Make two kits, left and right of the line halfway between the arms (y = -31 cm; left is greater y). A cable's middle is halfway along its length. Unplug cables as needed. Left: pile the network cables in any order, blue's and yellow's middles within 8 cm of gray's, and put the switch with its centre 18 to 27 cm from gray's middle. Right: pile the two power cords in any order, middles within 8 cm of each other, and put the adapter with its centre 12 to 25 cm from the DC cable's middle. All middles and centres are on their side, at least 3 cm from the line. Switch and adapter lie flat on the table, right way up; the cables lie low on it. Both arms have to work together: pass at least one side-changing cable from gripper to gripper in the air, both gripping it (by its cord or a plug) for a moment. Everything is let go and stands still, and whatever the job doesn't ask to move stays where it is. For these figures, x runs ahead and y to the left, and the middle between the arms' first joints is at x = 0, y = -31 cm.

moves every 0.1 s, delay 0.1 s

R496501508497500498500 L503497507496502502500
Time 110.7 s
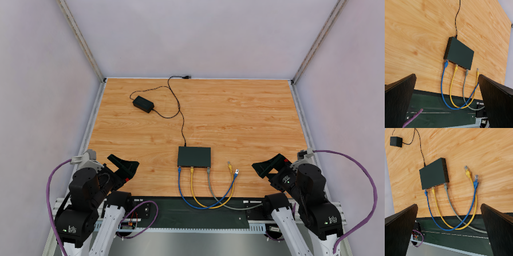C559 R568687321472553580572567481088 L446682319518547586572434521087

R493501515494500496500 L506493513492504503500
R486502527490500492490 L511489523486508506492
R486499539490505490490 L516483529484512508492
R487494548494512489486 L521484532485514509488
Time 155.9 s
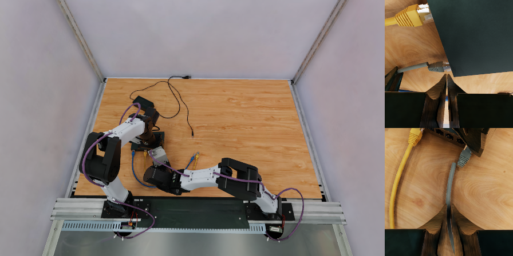C559 R466736341464557574590500544005 L465734358506600499519500598000

R505506500498499498495 L490510502500500506500
R505504496 L490510502500500506500
R505503491 L490510502500500506500
R505501487 L490510503500500506500
R505499483 L491509503500500506500
R506498481 L493507502500500505500
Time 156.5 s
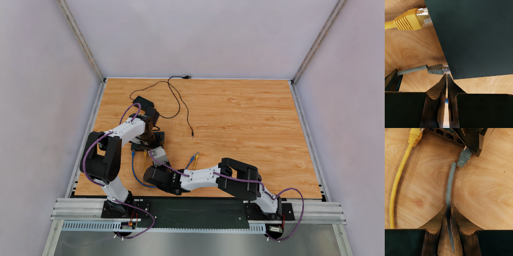C559 R466736341464557574590500544005 L465735359505600499519500598000

R506496477 L493506502500500505500
R506495474 L492506503500500505500
R505493471498499499495 L492506503500500505500
R504493468497498499495 L493505504501500505500
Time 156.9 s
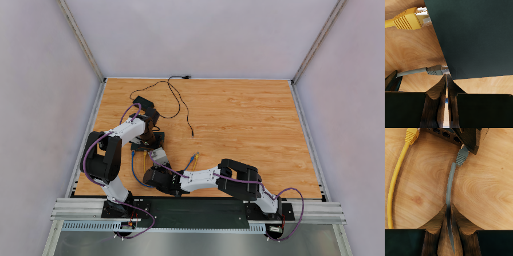C559 R467736340466556576591499542005 L464735358505600498519501598000

R503493467497497499495 L493504505501500505500
R503493467496496499495 L493503507502500505500
R503493467496496499495 L493503509503500505500
R503493468496496499495 L493502513505500505500
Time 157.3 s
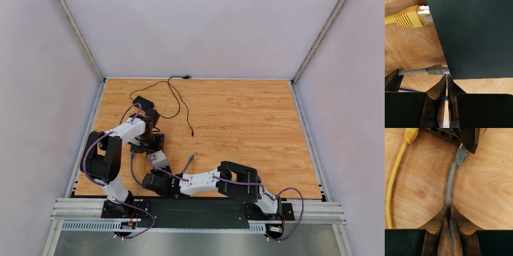C559 R467736337467555577591498541005 L464735355505600494520505598000

R504493467496496499495 L494501515506500505500
R503493468496496499495 L494501517507500505500
R503493470495496499495 L494501518507500505500
R503493472495495499495 L494501520508500504500
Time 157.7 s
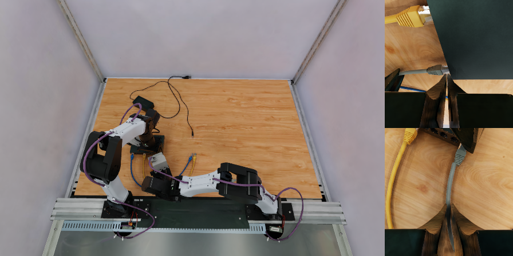C559 R467736335467555577592499540005 L464735354504599491520508598000

R503494474495495498495 L494501522509500504500
R502494474495495498495 L494501522509500504500
R502494474495495498495 L494501522509500504500
R502494474495495498495 L494501522509500504500
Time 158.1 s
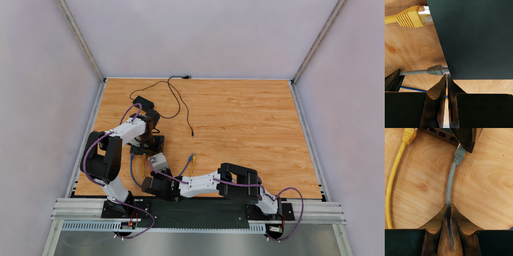C559 R468736334467555577592499540005 L464735353504599490520509598000

R502494474495494498495 L494501522509500504500
R502494474495494498495 L494501522509500504500
R502495479496495499495 L494499517509500504500
R502495484497497499495 L494496512509500504500
R502496484497497499495 L494496511509500504500
R501496487497497499495 L494495508509500504500
R501497490498498500495 L494494505508499504500
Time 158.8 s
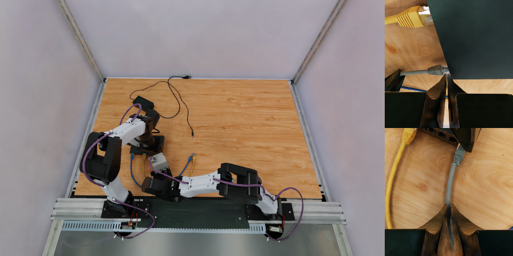C559 R468736334468555577592499539005 L464735353504600492520507598000

R501497493 L494494502507499504500
R501497493 L495494503507499503500
R501498496499499500495 L494494501505499503500
R501498499499500500495 L493495500504500502500
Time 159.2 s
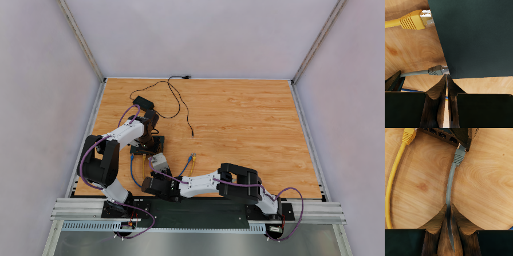C559 R468736334467555577592499540005 L463734353502600496520503598000

R501499502500501501495 L491495498503500502500
R501499503 L491496498503500502500
L493496499503500502500
L494496501
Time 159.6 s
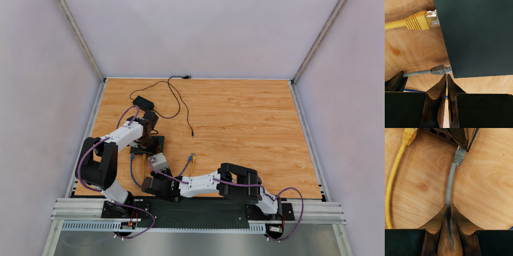C559 R468736334467555577592499540005 L462733353502600497520502598000

L494497501
L495497501
L495497501
L495497502
L495497502
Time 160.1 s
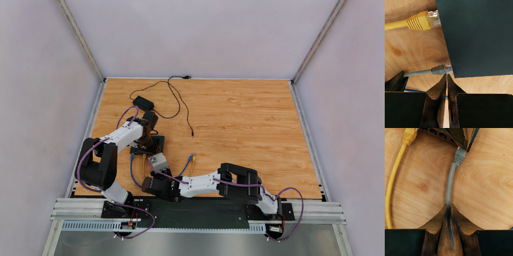C559 R468736334467555577592499540005 L462733352502600497520502598000

L495497502
L495497502
L495497502
L495497501
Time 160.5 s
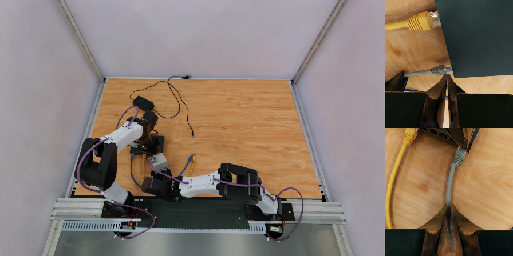C559 R467736334467554577592500540005 L462733353502600498519502598000

L496498501
L498500500
hold
hold
